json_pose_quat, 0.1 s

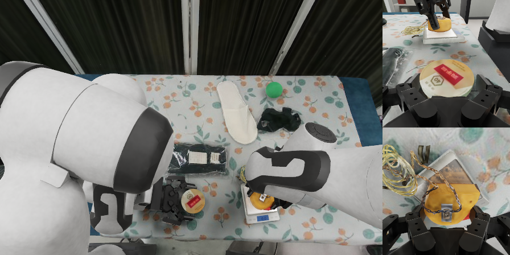R 231 -196 48, -31 15 -94, -45 -89 0, 65. L 211 13 15, -1 -92 -39, -100 1 0, 85. Camera 96 25 864, 40 2 -92, 7 -100 2
{"right": {"position": [0.231, -0.196, 0.048], "rotation": [0.038, -0.958, 0.229, 0.169], "gripper": 0.065}, "left": {"position": [0.211, 0.013, 0.015], "rotation": [0.393, 0.587, -0.591, 0.390], "gripper": 0.085}}

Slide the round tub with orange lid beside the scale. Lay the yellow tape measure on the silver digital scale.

{"right": {"position": [0.237, -0.192, 0.046], "rotation": [0.039, -0.958, 0.228, 0.170], "gripper": 0.025}}
